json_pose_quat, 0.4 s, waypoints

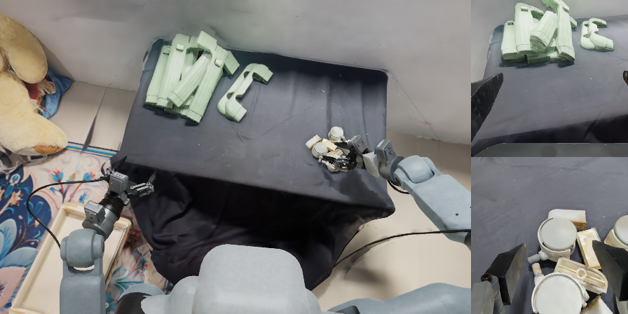R 567 -253 65, 48 61 -63, 78 -62 1, 63. L 421 328 161, 94 -26 -24, -27 -96 -1, 101. Camera -5 26 1168, 42 3 -91, 10 -100 2
{"right": {"position": [0.567, -0.253, 0.065], "rotation": [0.185, -0.812, -0.395, -0.387], "gripper": 0.063}, "left": {"position": [0.421, 0.328, 0.161], "rotation": [0.081, 0.779, -0.112, 0.612], "gripper": 0.101}}

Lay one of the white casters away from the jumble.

{"right": {"position": [0.587, -0.227, 0.036], "rotation": [0.194, -0.810, -0.405, -0.377], "gripper": 0.062}}
